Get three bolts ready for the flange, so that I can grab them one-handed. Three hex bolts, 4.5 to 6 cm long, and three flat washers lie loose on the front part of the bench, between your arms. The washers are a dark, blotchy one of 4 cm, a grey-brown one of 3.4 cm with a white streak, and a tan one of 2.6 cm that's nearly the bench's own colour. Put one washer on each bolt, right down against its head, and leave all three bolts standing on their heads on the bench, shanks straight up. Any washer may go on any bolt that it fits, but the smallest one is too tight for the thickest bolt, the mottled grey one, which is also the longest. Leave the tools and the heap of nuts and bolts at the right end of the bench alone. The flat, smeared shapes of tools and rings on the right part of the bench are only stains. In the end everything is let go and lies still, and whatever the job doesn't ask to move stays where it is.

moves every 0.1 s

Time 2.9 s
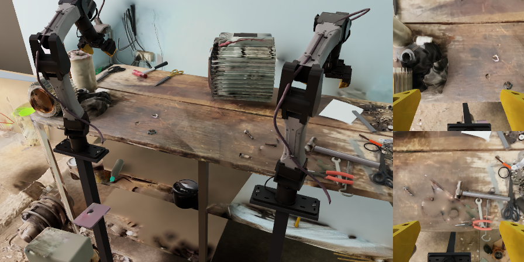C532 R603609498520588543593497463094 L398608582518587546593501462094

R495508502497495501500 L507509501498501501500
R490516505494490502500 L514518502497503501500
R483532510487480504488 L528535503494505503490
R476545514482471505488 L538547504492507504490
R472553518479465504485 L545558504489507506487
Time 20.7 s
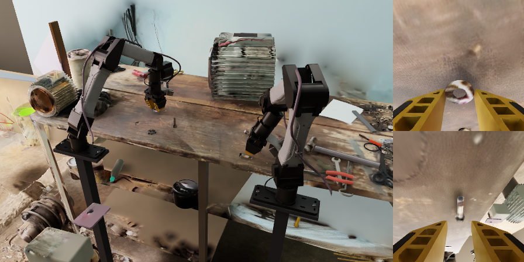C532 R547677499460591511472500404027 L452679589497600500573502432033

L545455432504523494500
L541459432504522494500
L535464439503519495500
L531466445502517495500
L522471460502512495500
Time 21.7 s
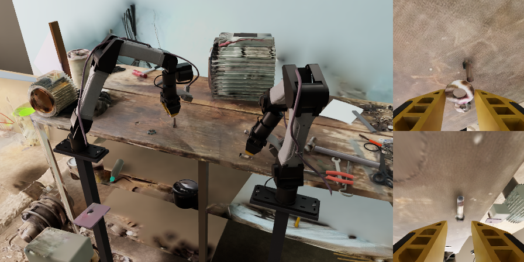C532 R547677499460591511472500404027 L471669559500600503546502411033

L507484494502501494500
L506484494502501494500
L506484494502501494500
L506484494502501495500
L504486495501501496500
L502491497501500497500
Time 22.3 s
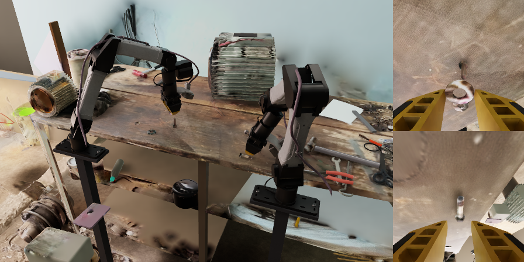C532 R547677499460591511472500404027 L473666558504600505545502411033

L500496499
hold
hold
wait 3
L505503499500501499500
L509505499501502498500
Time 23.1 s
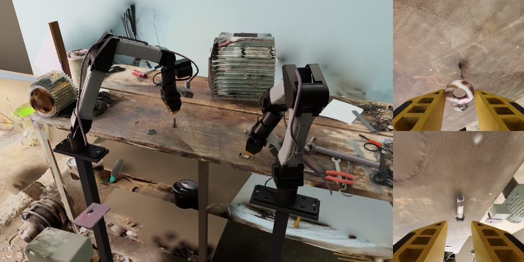C532 R547677499460591511472500404027 L473665558506600506545502411033

L508510498501502500500
L504515498
L500519499498501505500
L498522499497500506500
L497524499497500507500
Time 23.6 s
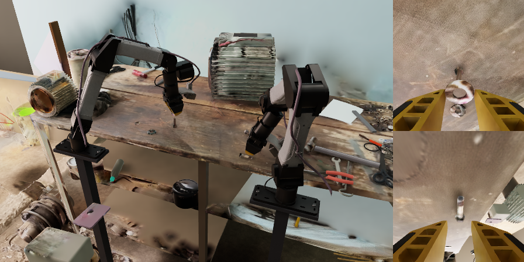C532 R547677499460591511472500404027 L475667558507600506544502410033

L497524500497500507500
L497521500497500506500
L497520499497500506500
L498516500498500505500
L498514500498500504500
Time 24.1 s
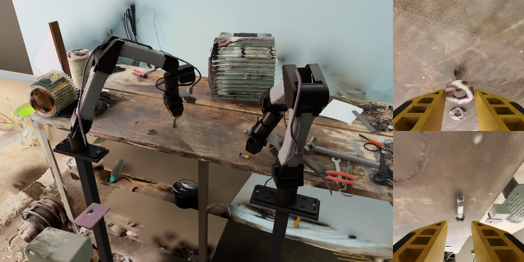C532 R547677499460591511472500404027 L475671557504600505544502410033

L498513500498500504500
L498512500498500504500
L498512500498500504500
L498512500498500504500
L499509501
L501503501
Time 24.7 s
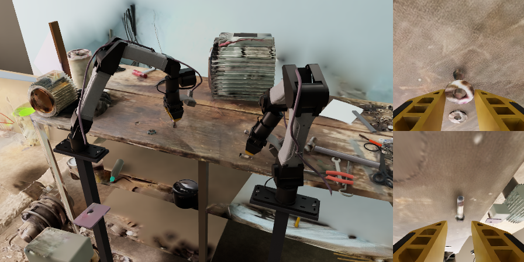C532 R547677499460591511472500404027 L474674557501600503544502410033

L502499502
L502497502
L502498502
hold
hold
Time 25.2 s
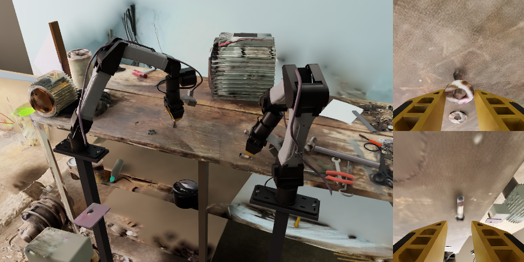C532 R547677499460591511472500404027 L475674557501600503544502410033

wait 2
L501504500
L502508500
L501513501499500502500
L499517502499499503500
L500517503
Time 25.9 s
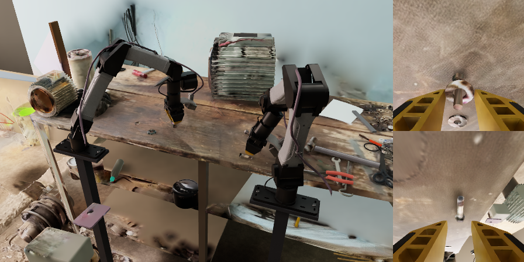C532 R547677499460591511472500404027 L474678557497600501544502410033

L501514503499499501500
L501510502
L501509501
L501505502
L500504502
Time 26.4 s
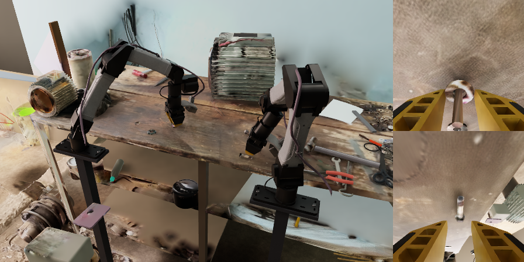C532 R547677499460591511472500404027 L475681557496600501543502410033

L499504501500500500514
L499504501500500500514
L500504501500500500509
L499504501
L499503501
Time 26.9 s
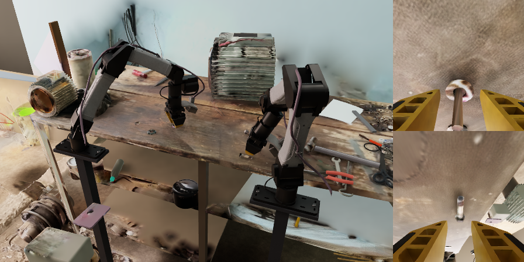C532 R547677499460591511472500404027 L475681557497600501543502410047

L498503501
L498503500
L497503500
L497502500
L497502500
L498502500
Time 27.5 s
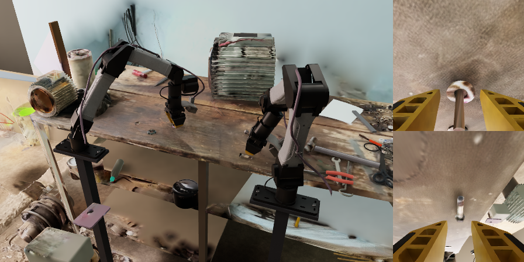C532 R547677499460591511472500404027 L475682558497600501544502410047

hold
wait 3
R500506500500501501500 L499489499
R500513500 L498479499
R500518498 L494460501500498500500
R500523491496501501500 L493440504502497497500
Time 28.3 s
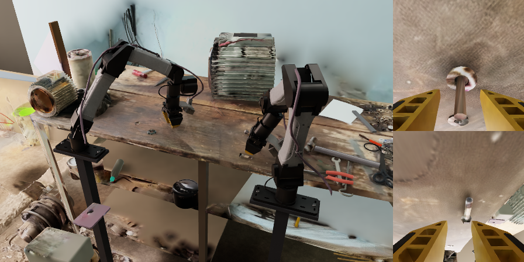C532 R547678501460591514471503404027 L470680556490599498544502410047

R500520489496501501500 L477442513504491492500
R499516490496501501500 L458449519507485488500
R499511490496500501500 L436466519506481490495
R499509490495500501500 L429481517504479493495
R499509490496500501500 L431496513503480495495
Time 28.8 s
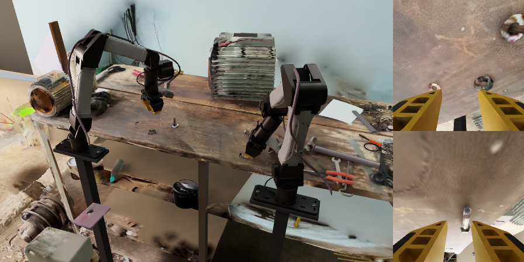C532 R547681501460591514471502404027 L447668563498600501562502422042

R499508491496500501500 L435505512503481495500
R499508491496500500500 L454517508503486496500
R499508491496500500500 L471526504502491497500
R499508491496500501500 L488523500501497498500
R499507491496500501500 L495517498
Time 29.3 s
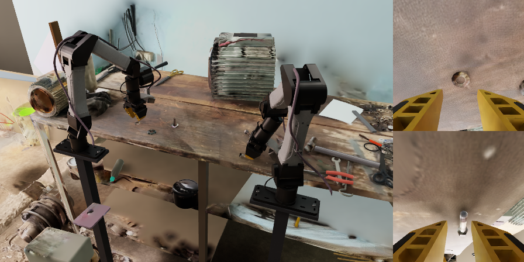C532 R547682500460591513471501404027 L431678566500600503574502433040

R499505494 L501507500
R499502497 L501502499
hold
L501498500
L501498500
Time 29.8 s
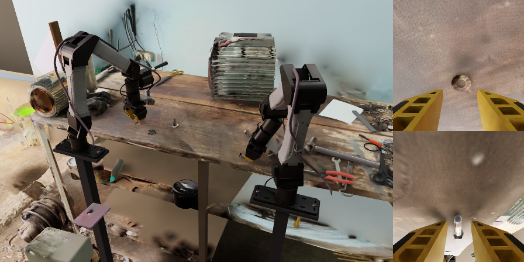C532 R547683498460591511471499404027 L430680566500600504574502433040

L502498500
L502497500
L502497500
L502498501
L501498501
L501498501
L501498501
L501498501
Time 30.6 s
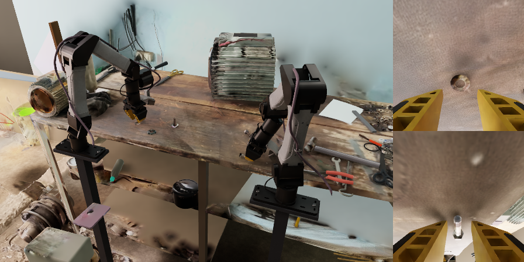C532 R547683498460591511471498404027 L431680566501600503574502433040

R500500501500500499473 L501498501
R500500501500500499473 L501498501
R500500501500500499491 L501498501
R500499501501500499494 L501498501
R500499501501500499494 L501498501
R500499501501501499494 L501498501
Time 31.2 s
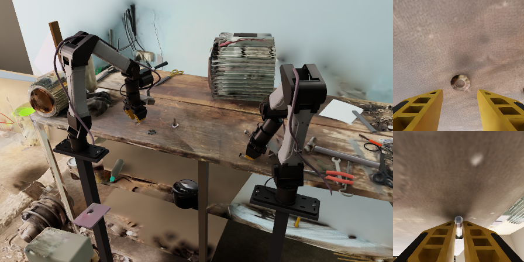C532 R547683498460591510471498404007 L431680566501600503574502433040

R501490500500500499494
R501481499
R495461504500494496494
R489442516504490494494
R478448526506479487494
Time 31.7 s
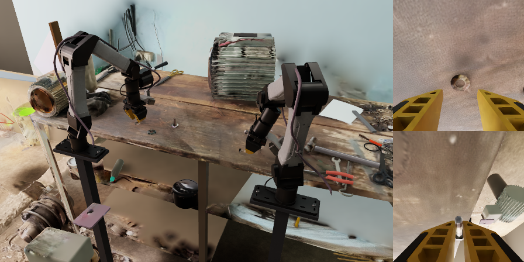C532 R545672496463593501477492403007 L431680566501600503574502433040

R471463528506471481494
R469483526505466475494
R471495525505464472494
R472498526508463472494
R473497528511463472494
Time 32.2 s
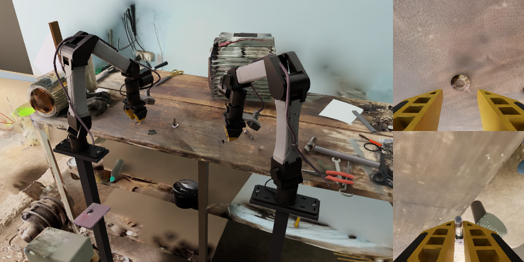C532 R528666504494600492521494402007 L431680566501600503574502433040

R473496529514462473494
R473495530516462473494
R472495530519462474494
R471494531521462475494
R470493532523461476494
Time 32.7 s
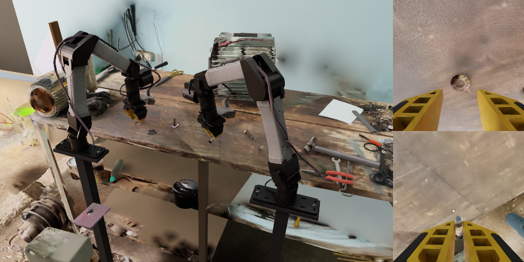C532 R513667512522596515563498423007 L431680566501600504574502433040

R469491533525461478494
R469489532527461479494
R469488531527462479494
R473491527528462478494
R475495523528463478494
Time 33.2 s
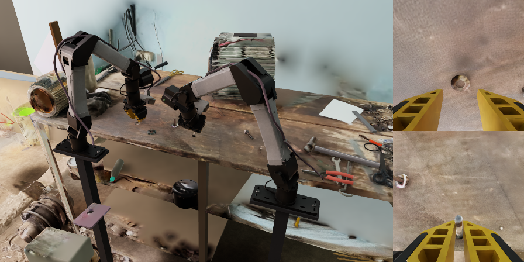C532 R495667524515578561592511463007 L431679567501600504574502433040

R477494520528463478494
R477489518528463479494
R477487517528464482494
R477487516528465484494
R480500512523469485494
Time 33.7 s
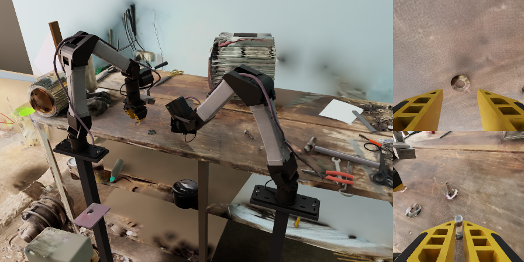C532 R481664532485542589599514510007 L431679567501600504574502433040

R481519507517473484494
R490536503508481483494
R496540499502488485494
R498522499501493491494
R498507500501496496494
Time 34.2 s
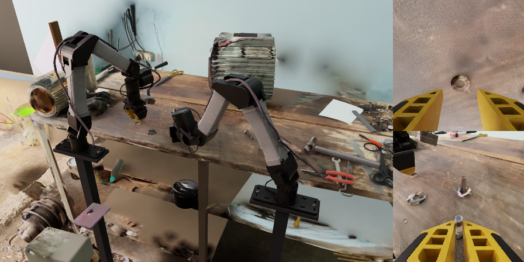C532 R477673533473536589596500529007 L431679567501600504574502433040

R499502501501497497494
hold
hold
hold
R501502501
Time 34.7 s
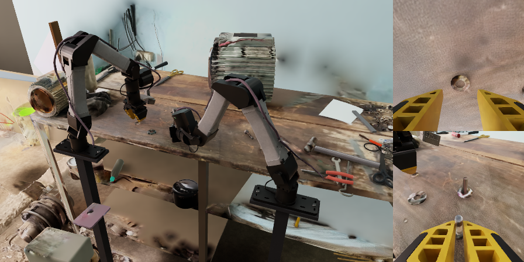C532 R477673533472535589595498531007 L431679567501600504574502433040

R500502500
R500502500
hold
hold
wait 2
R500503500
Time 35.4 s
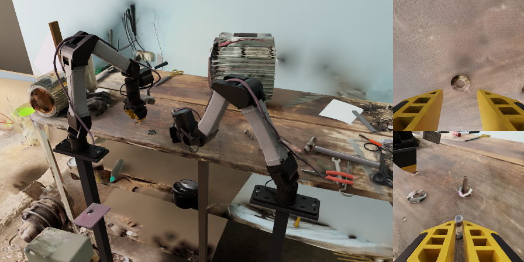C532 R477673533471535589595498532007 L431679567501600504574502433040

R500507500500499500494
R500509499
R501509499
R500505499500499500494
R500502500
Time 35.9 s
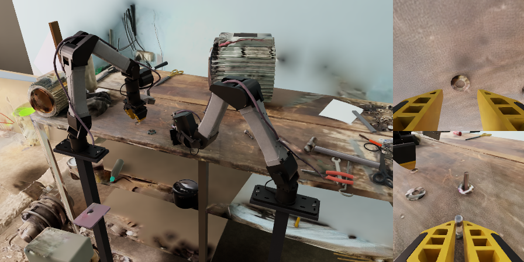C532 R477676533470535589595498532007 L431679567501600504574502433040

hold
hold
R500502500500499500522
R500502500500500500522
R500502499499500499516
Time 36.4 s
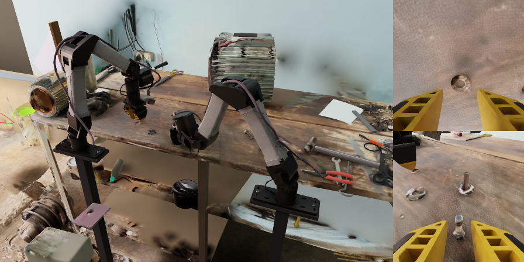C532 R477676534470535589594498533027 L431679567501600504574502433040

hold
hold
hold
hold
R499498500
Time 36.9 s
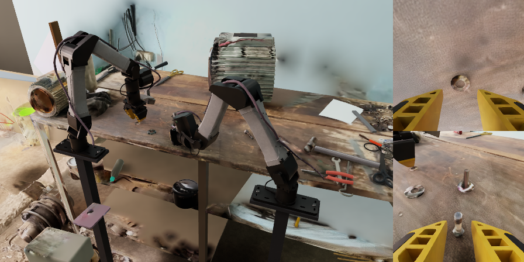C532 R477677533470536588594497533028 L431679567501600504574502433040

R499497500
R499497500
R499497500
R499497501
R499497501
R499497501
R499497501
R499497501
R499497501
R499497501
R499497501
R502492493 L500505500
R504486484500500500500 L501509500498500501500
R527481485499500499500 L501512500498500502500
R545478487498499500500 L500515499497500503500
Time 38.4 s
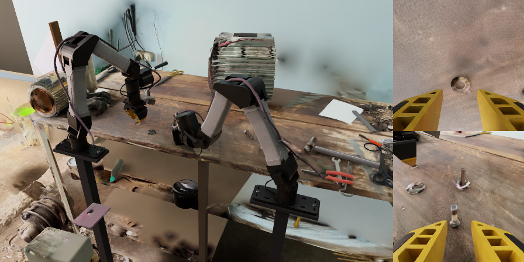C532 R482674530470537588594496533028 L431680567501600504574502433040

R563485496496498500500 L500516499497500503500
R574495504495496498500 L500515500497500502500
R577503506494494497500 L500511500
R572505503493491497500 L499509499
R568503502494489497500 L499507499
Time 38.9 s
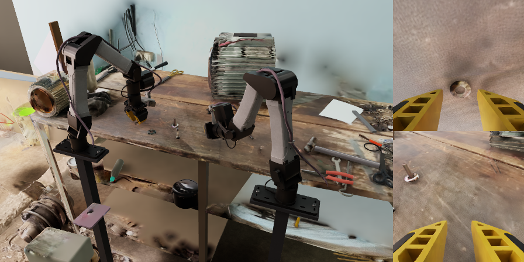C532 R516671534475544586596497529028 L431682567500600502574502433040

R566502501494487498500 L499507498
R563504500494486498500 L499506498
R560504499494485498500 L499506498
R547505497495485498500 L499507498
R537505496497485499500 L499507498
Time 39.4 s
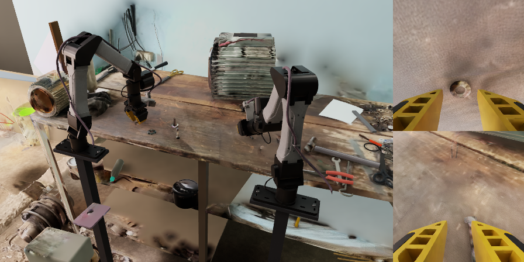C532 R549674537474555580595498532028 L431682567500600502574502433040

R517505498500486500500 L499506498
R506505500503488500500 L499506498
R496505500502490500500 L499505498
R495507498500493500500 L499504498
R495504499500495501500 L499503498
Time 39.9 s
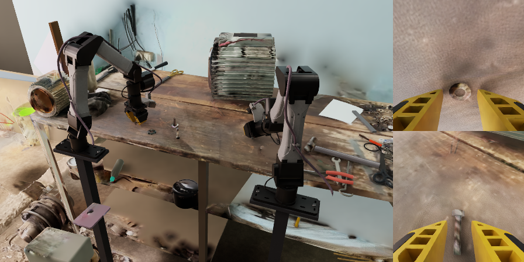C532 R553675536468554578592497539028 L431683567499600501574501433040

R496503499500496501500 L499502498
R497503499500497501500 L499502498
R498503500 L499501498
R498503500 L499501498
R499502500 L499501499
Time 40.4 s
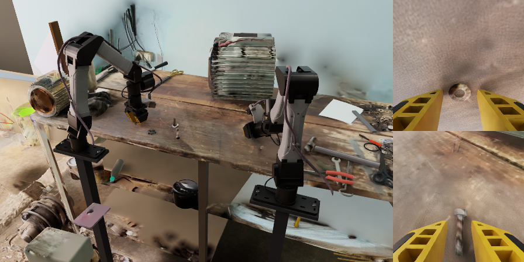C532 R552676536466554577591498542028 L431684567499600501574501433040

L499501499
L499501499
L499501499
hold
hold
L499501499500500501480
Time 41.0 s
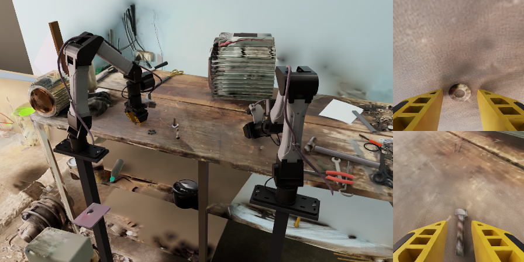C532 R552676536465554577591498542028 L431684567499600501574501433040

L499501499500500501480
L499500499500500501491
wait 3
L503491497500501500506
L507482494500503500500
L526473484501509499500
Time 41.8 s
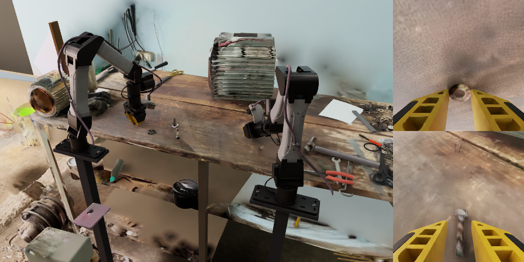C532 R552676536465554577591498542028 L430683563496600497573501431025

L549465479504515496500
L568461474507520493500
L573461468506522492500
L574464464505522493500
L574468462503522495500
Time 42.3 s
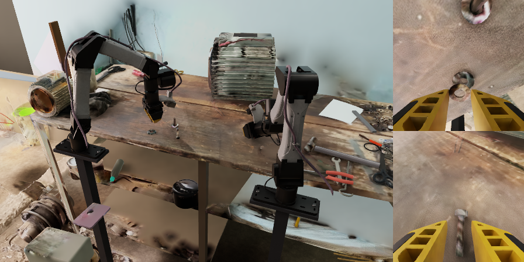C532 R552676536465554577591498542028 L456671548500600501547501412025

L566474464502520496500
L560476468502518495500
L545479477502514495500
L535482483502511496500
L524492490502508496500
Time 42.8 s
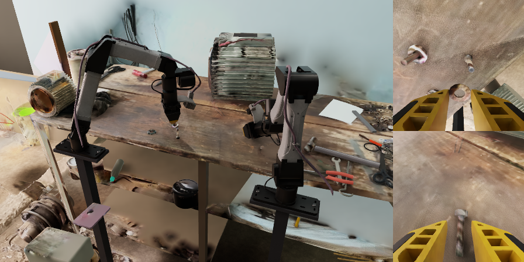C532 R552676536465554577591498542028 L474665537503600502528501404025

L519500494502506495500
L513500497502504496500
L509499498501503497500
L505498498
L505498498
L505498498
L505498498
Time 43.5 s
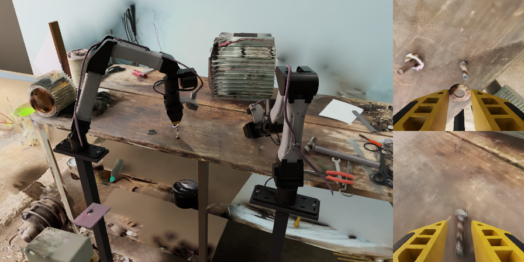C532 R552676536465554577591498542028 L477666536505600502525501403025

L505498499
L504498499
L503498500
L503498500
L503498501
L502498501
L502498501
L502498501
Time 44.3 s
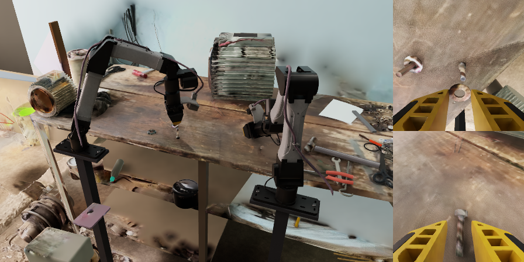C532 R552676536465554577591498542028 L478666535506600503524501403025

L502498501
hold
hold
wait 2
L502502498
L506504497500501499500
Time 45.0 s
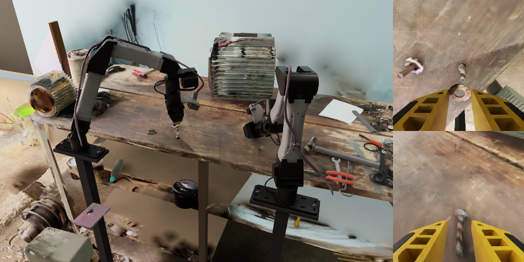C532 R552676536465554577591498542028 L479666535507600503523501403025

L505507497
L503510497500501501500
L499511497499501503500
L498513498499500504500
L498511498499500504500
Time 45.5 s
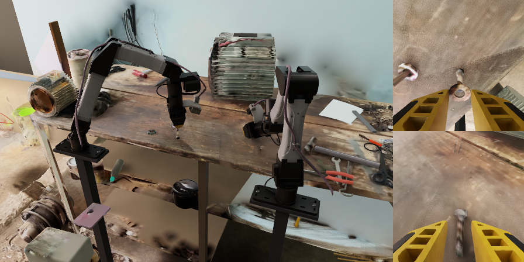C532 R552676536465554577591498542028 L480670535505600502522501403025

L498509499499500503500
L498507499
L497506499499500502500
L497505499
L498505499
L498505499
L497505499
L497505498
L497505499
L497505499
L497505499
L497505499
L497505499
L497505499
L497504499
L497504499
L498499500500500500500
L499494500
L499489500500500498500
L499484500501500497500
L494476505501498497500
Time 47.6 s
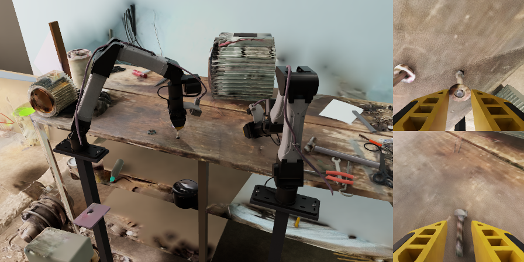C532 R552676536465554577591498542028 L480671535503600502522501403025

L487468509502496498500
L489468509502497497500
L497469508502497494500
L504476505502498492500
L507483501502500492500
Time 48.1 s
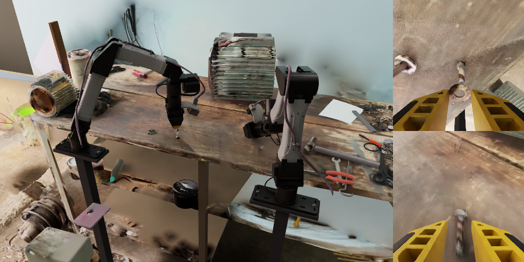C532 R552676536465554577591498542028 L477670535500600501523501403025

L505483501502500493500
L503483502502499494500
L501482502502499495500
L501482502502499495500
L501482502502499495500
L501482502502499495500
L501483502502499495500
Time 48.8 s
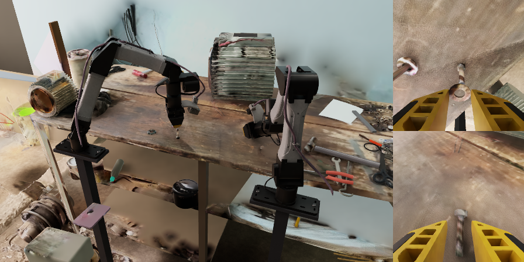C532 R552676536465554577591498542028 L478668535503600502523501403025

L501486502501499496500
L501493502
hold
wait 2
L503503499500500499500
L506504497500501499500
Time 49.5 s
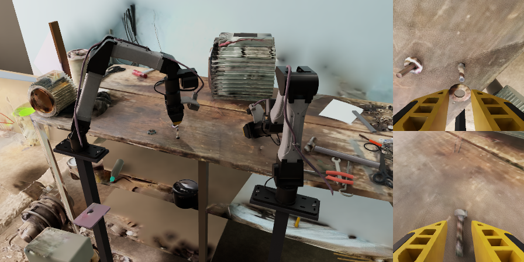C532 R552676536465554577591498542028 L478666535507600503523502403025

L506508497
L504512497500501502500
L502515497499501503500
L500518496499501505500
L500520496499501505500
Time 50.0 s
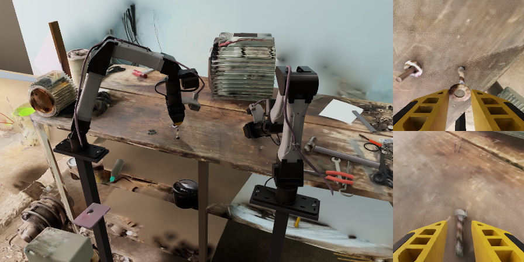C532 R552676536465554577591498542028 L479667535507600503523502403025

L500520496499501505500
L499519496499501505500
L499519496499501505500
L499517496499501505500
L499515496499501504500
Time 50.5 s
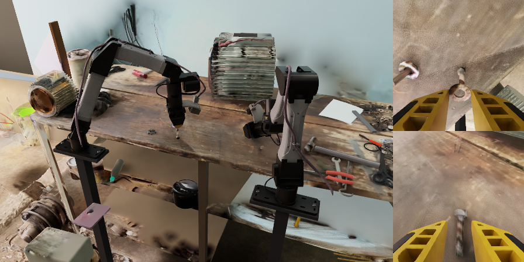C532 R552676536465554577591498542028 L479670535504600503523502403025

L500512496499501503500
L500511496499501503500
L500511496499501503500
L500511496499501503500
L500509497
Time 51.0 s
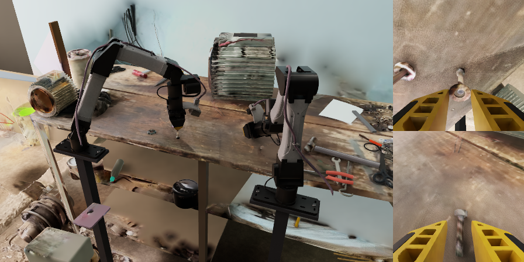C532 R552676536465554577591498542028 L479672534502600502522502403025

L501505498
L501502499
hold
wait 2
L501504500
L501509500500500502500
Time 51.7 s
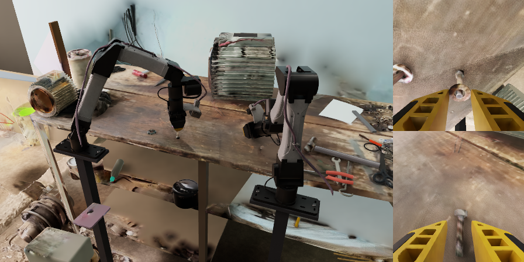C532 R552676536465554577591498542028 L479673534502600502522502402025

L499515500499500504500
L499519500499500504500
L500516501499500503500
L501514501
L500511501
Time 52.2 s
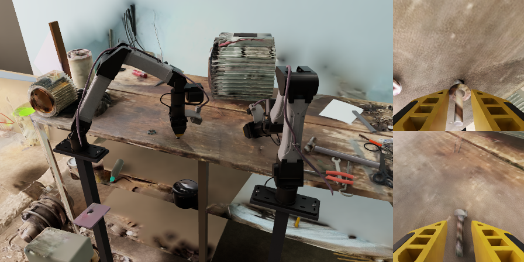C532 R552676536465554577591498542028 L480680534498600501522502402025

L499509501500500502500
L497506500
L498505500
L498502500500500501514
L499500500500500500514
